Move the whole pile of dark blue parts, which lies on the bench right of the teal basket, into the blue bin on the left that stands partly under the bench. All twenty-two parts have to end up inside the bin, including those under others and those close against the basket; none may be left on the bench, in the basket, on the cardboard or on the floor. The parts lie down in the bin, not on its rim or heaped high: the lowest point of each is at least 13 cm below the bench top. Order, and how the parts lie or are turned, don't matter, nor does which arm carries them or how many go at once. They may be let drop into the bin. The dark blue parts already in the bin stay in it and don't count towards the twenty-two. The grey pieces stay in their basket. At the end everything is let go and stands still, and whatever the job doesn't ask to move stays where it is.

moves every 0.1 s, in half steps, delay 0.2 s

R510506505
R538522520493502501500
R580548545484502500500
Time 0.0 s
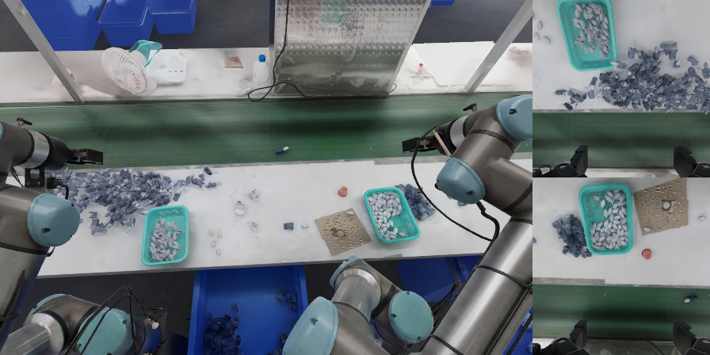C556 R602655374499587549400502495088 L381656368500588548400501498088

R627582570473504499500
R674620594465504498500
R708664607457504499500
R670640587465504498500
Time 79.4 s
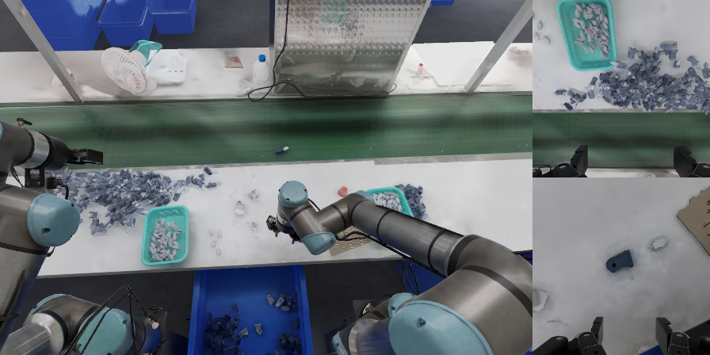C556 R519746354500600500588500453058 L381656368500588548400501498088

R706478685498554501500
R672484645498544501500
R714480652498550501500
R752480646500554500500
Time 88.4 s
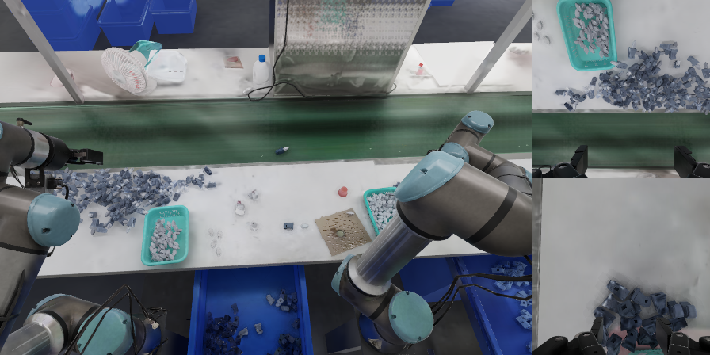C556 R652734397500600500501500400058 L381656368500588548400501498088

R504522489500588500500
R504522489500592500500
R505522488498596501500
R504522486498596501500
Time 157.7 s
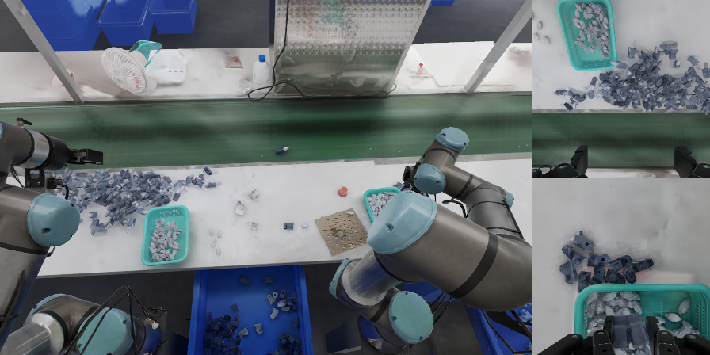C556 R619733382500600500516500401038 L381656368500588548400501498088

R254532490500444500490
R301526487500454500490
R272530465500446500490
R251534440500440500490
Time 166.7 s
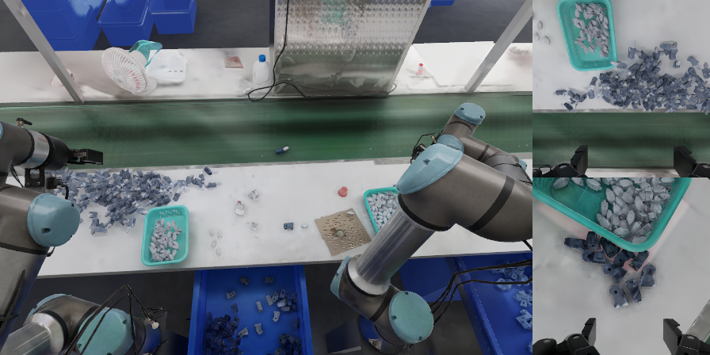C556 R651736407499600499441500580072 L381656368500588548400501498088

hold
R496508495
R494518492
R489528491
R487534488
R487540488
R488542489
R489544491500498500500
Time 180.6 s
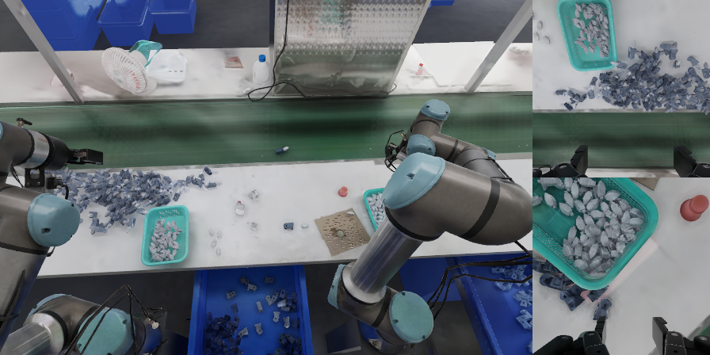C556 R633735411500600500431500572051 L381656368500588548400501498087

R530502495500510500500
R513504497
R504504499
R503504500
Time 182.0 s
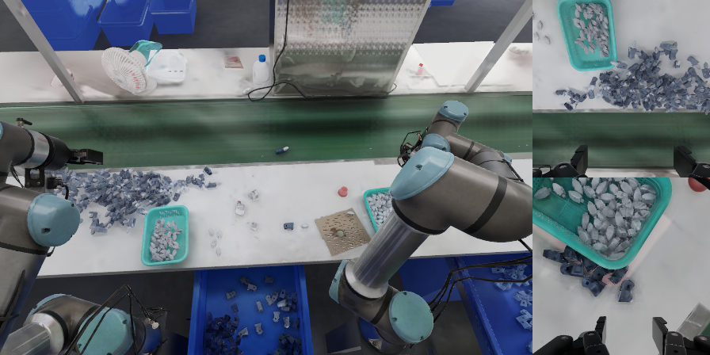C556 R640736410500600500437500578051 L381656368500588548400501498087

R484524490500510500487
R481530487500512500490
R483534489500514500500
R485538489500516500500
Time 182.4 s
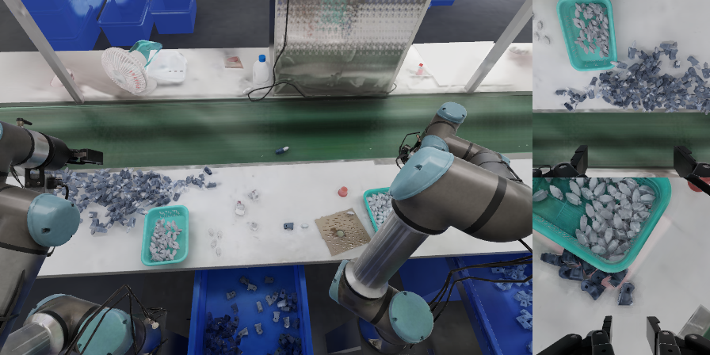C556 R639738409500600500439500579038 L381656368500588548400501498087

R488540492500516500500
R492544494500516500500
R495544497500512500500
R496544498500508500500
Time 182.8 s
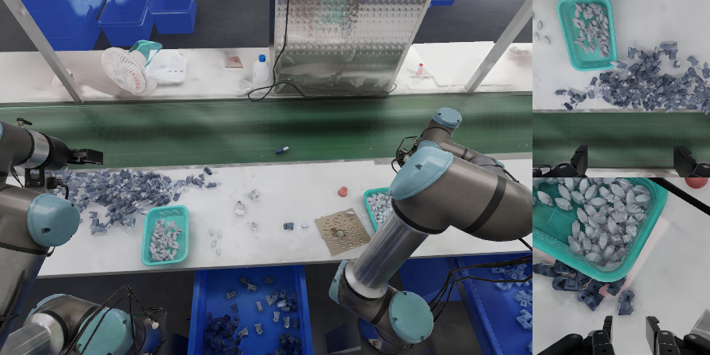C556 R637742408500600500444500583038 L381656368500588548400501498087

R497544500
R500546500
R500546500
R500546500
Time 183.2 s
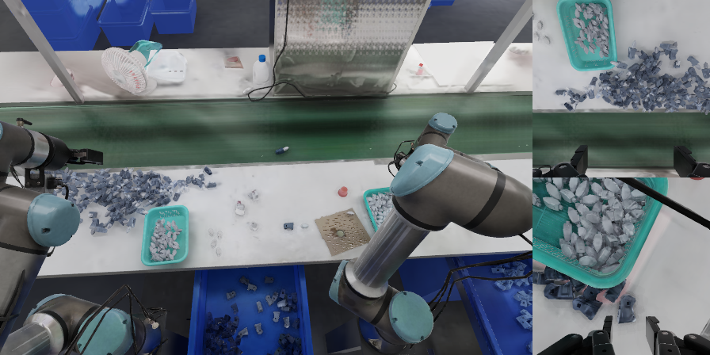C556 R637747408500600500447500585038 L381656368500588548400501498087

R500546500
R500546500
R500546500
R500546500
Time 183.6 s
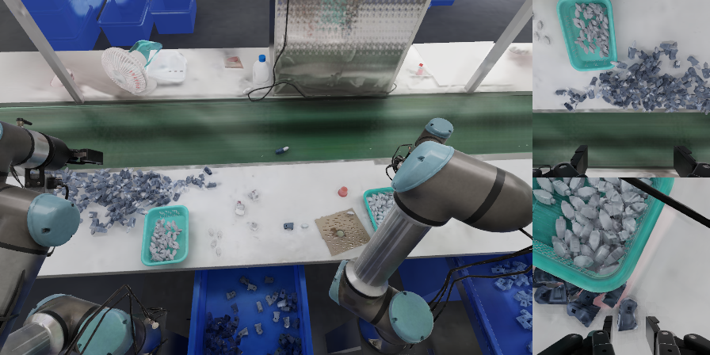C556 R637753408500600500447500585038 L381656368500588548400501498087

R500538500
R500532500
R500520500500500500463
R500512500500500500463
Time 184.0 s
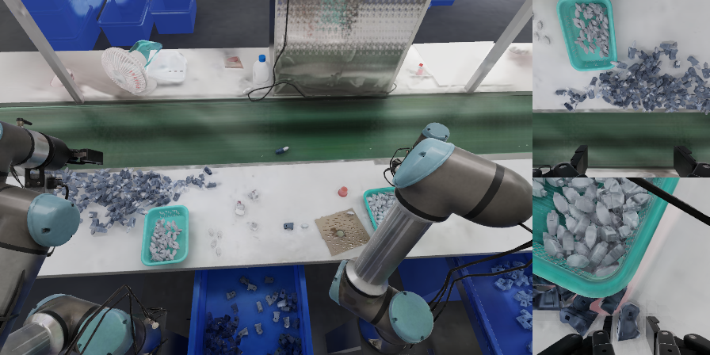C556 R637758408500600500447500585038 L381656368500588548400501498087

R500506500500500500463
hold
R500502500500500500475
R500502500500500500475
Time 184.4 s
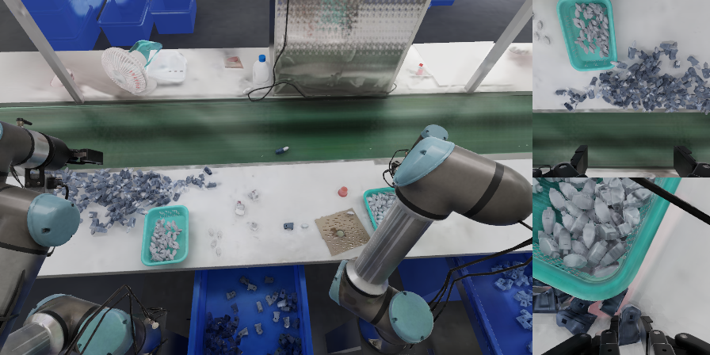C556 R637759408500600500447500585026 L381656368500588548400501498087

R500502500500500500475
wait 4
R500454500
R500408500
R500362500
R503326503
R501358502
R520372514
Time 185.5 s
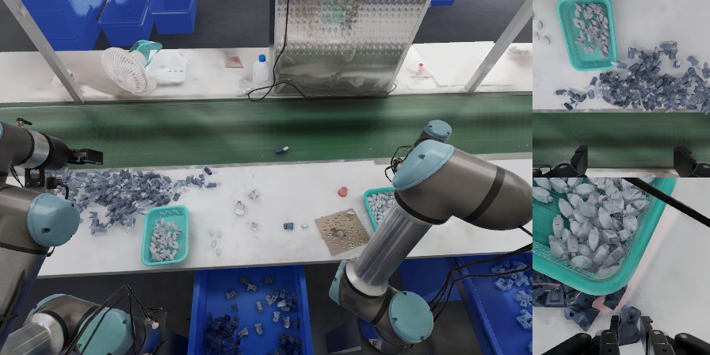C556 R637749408500600500447500585026 L381656368500588548400501498087

R539386525
R539416525
R532440520
R520464512
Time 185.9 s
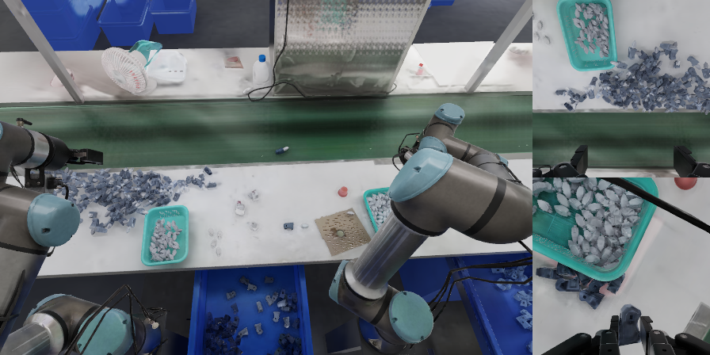C556 R639734409500600500447500585026 L381656368500588548400501498087

R512478505
R508488504
R504492502
R503496500
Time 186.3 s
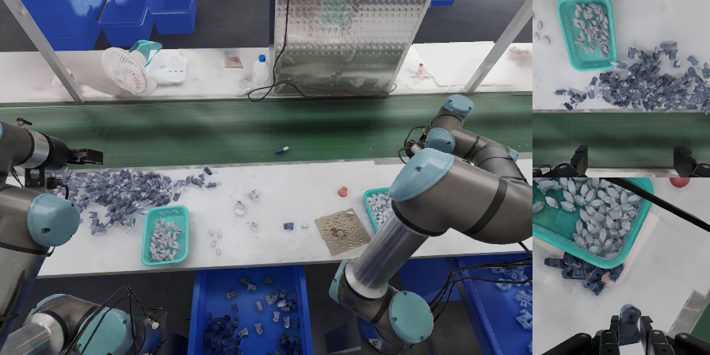C556 R641730411500600500447500585026 L381656368500588548400501498087

hold
hold
hold
R497504500
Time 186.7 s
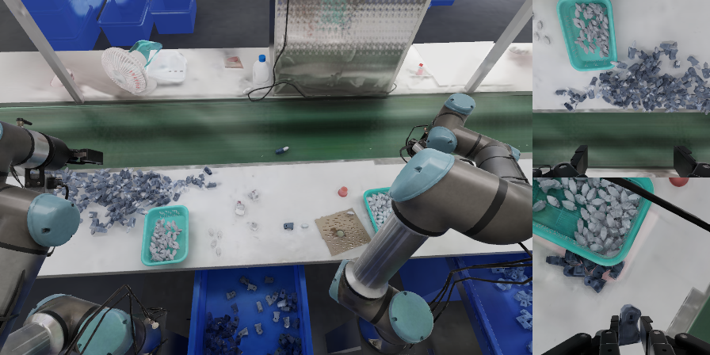C556 R642730411500600500447500585026 L381656368500588548400501498087

R497504500
R497504500
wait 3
R488502502500498500490
R458504506500488500490
R411508509500472500490
R354512513500454500490
R293516509500432500490
R236522497500414500490
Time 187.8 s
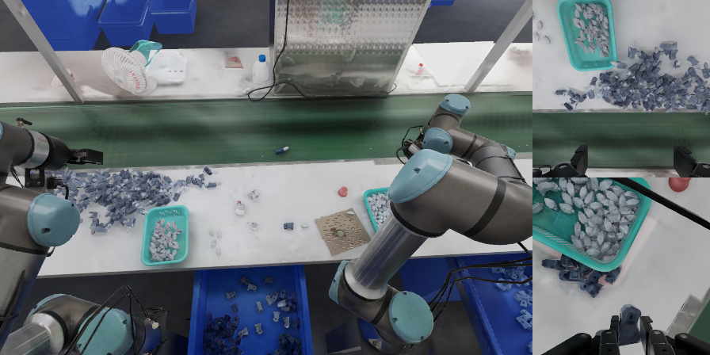C556 R635731412500600500442500581025 L381656368500588548400501498087

R281518494500428500490
R247522473500416500490
R216526446500404500490
R269522449500420500490
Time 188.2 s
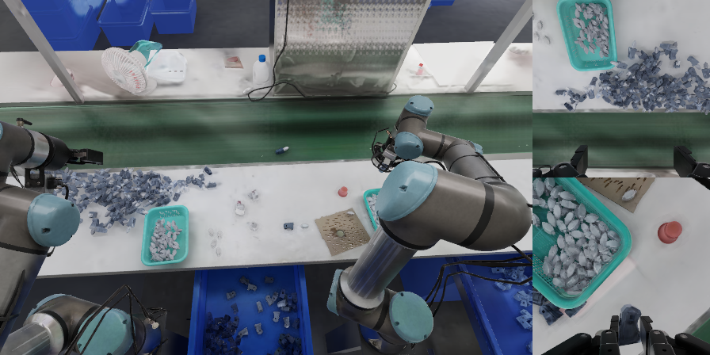C556 R607733412500600500419500559025 L381656368500588548400501498087

R233526419500404500490
R304520432500428500490
R266524396502410499490
R239530354502394499490
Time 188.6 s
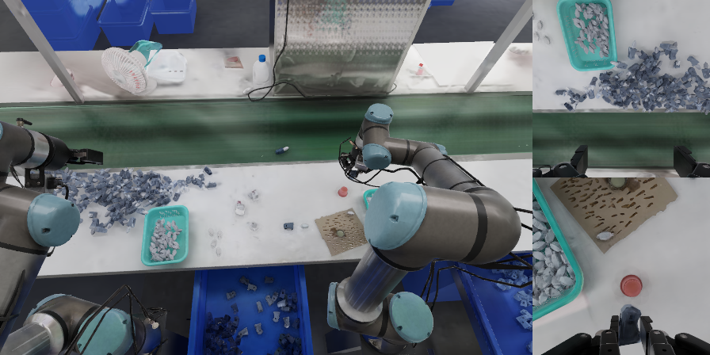C556 R576736405500600499403500526025 L381656368500588548400501498087

R286526374502412499490
R267530333500396500490
R334522371500422500490
R317528330500406500490
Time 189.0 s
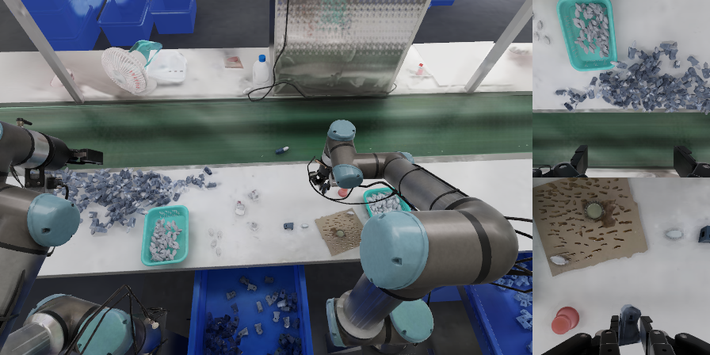C556 R548740390500600500401500487025 L381656368500588548400501498087

R312532290500392500490
R350526323500412500490
R353530289501400502490
R368532269501396502490
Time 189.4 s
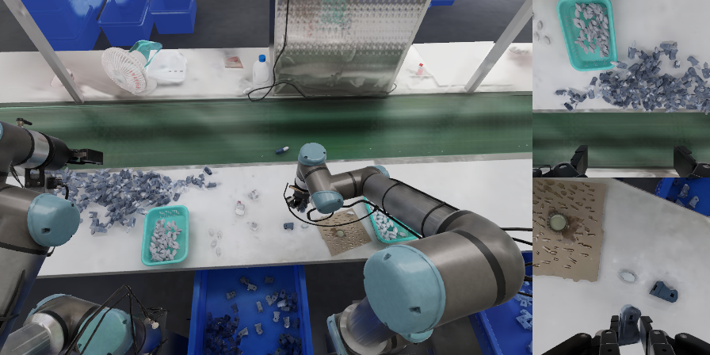C556 R526744369500600499413500450025 L381656368500588548400501498087

R401526314501416502490
R412528297500412500490
R429528295500412500490
R444530291500410500490
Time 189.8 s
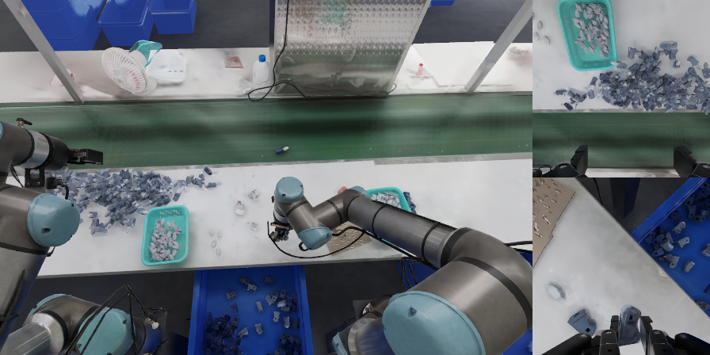C556 R511747345500600500439500421025 L381656368500588548400501498087

R457528300500414500490
R472524330500426500490
R484516372500446500490
R491510418500464500490
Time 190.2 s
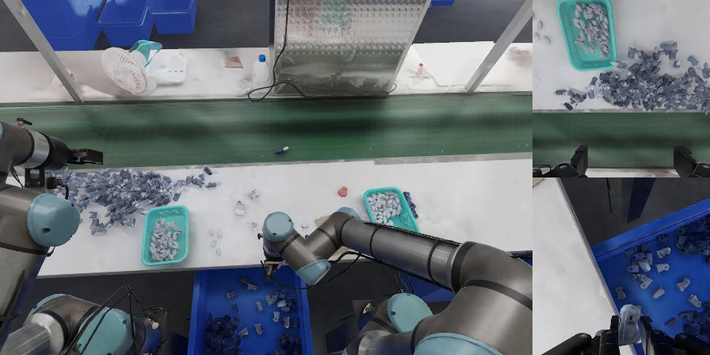C556 R504751321500600500471500404025 L381656368500588548400501498087

R497504453501480502490
R499502477501490502490
R499500490
hold
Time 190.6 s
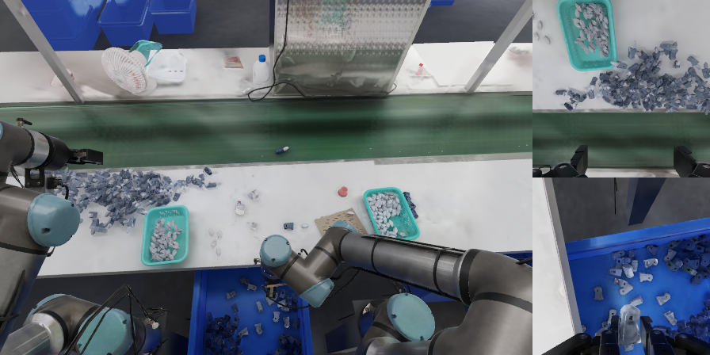C556 R504752311500600500485500401025 L381656368500588548400501498087

hold
hold
hold
hold
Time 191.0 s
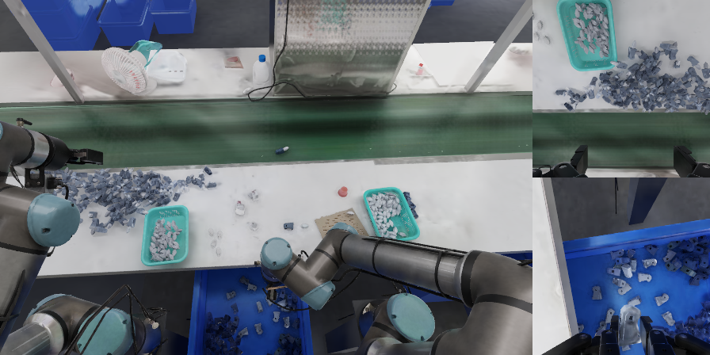C556 R503752310500600500485500401025 L381656368500588548400501498087

R500494500500500500532
R500490500500500500532
R500490500499500498532
R498492501499500498532
R498494501500500500522
